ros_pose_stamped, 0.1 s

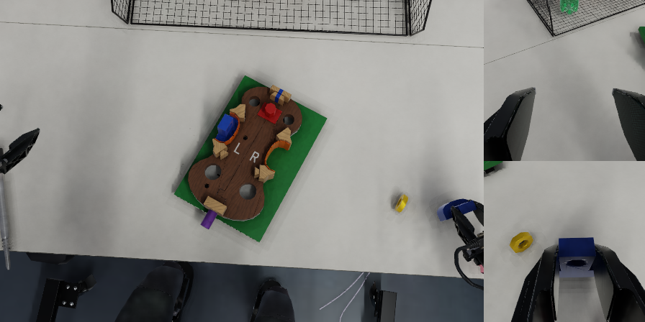R 314 -331 73, 73 47 -50, 55 -84 1, 24. L 280 307 171, 82 -29 -50, -33 -94 0, 59. Camera 144 -33 823, 22 5 -97, 21 -98 0
right_pose: {position: {x: 0.3137, y: -0.3315, z: 0.0733}, orientation: {x: -0.829, y: -0.248, z: -0.482, w: 0.139}}
right_gripper: {position: 0.0239}
left_pose: {position: {x: 0.2801, y: 0.3073, z: 0.1706}, orientation: {x: 0.854, y: -0.146, z: 0.492, w: 0.084}}
left_gripper: {position: 0.0588}

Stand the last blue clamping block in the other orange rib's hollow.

right_pose: {position: {x: 0.3154, y: -0.2987, z: 0.0886}, orientation: {x: -0.822, y: -0.276, z: -0.471, w: 0.162}}
right_gripper: {position: 0.0118}
left_pose: {position: {x: 0.2802, y: 0.3072, z: 0.1708}, orientation: {x: 0.854, y: -0.146, z: 0.492, w: 0.084}}
left_gripper: {position: 0.0595}
